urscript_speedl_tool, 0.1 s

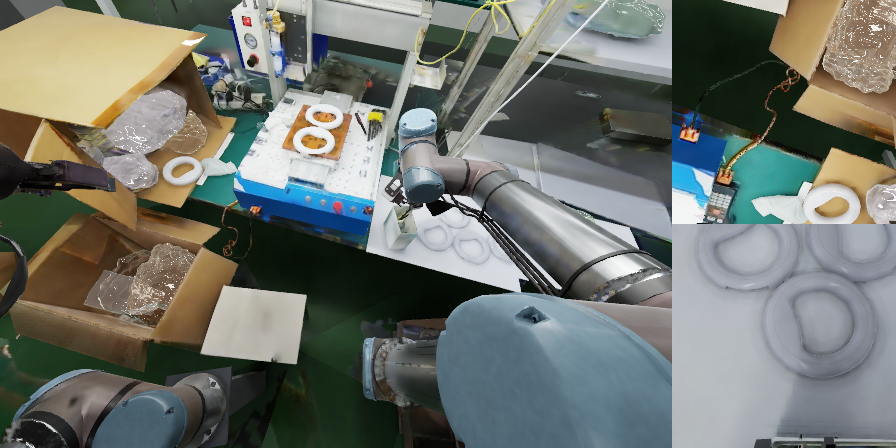R 291 596 431, 31 95 2, 7 -1 -100, 29. L -396 336 245, -5 87 49, -99 2 -13, 88. Camera 760, 7 87 50, 100 -8 0

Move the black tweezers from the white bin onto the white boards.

speedl(in_tool([0.002, 0.001, 0.010, 0.04, 0.05, 0.01]), a=5) # right
rq_move(169) # right
speedl(in_tool([0.000, 0.000, 0.000, 0.00, 0.00, 0.00]), a=5) # left
rq_move(0) # left
